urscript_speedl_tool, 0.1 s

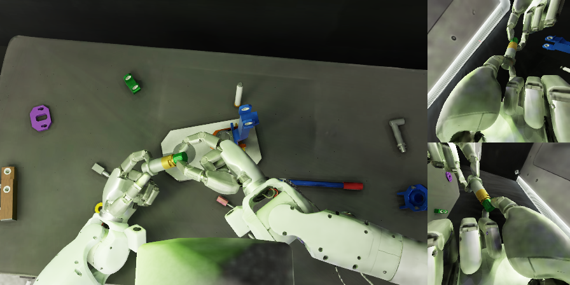R -61 801 208, -99 11 8, -12 -46 -88, 17, tips -48 -78 196, -46 -103 196, -29 -73 101, -9 -77 96, 10 -85 87. L -129 847 198, 70 -69 21, 12 40 91, 23, tips -44 80 195, -44 112 194, -23 80 98, -2 81 92, 15 86 84. Camera 1053, 0 96 28, 100 0 0

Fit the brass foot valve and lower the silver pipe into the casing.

speedl(in_tool([0.000, 0.000, 0.000, 0.00, 0.00, 0.00]), a=5) # right
rq_move(255) # right
set_thumb([0.000, 0.000, 0.000]) # right
set_index([0.000, 0.000, 0.000]) # right
set_middle([0.000, 0.000, 0.000]) # right
set_ring([0.000, 0.000, 0.000]) # right
set_little([0.000, 0.000, 0.000]) # right
speedl(in_tool([0.000, 0.000, 0.000, 0.00, 0.00, 0.00]), a=5) # left
rq_move(255) # left
set_thumb([0.000, 0.000, 0.000]) # left
set_index([0.000, 0.000, 0.000]) # left
set_middle([0.000, 0.000, 0.000]) # left
set_ring([0.000, 0.000, 0.000]) # left
set_little([0.000, 0.000, 0.000]) # left
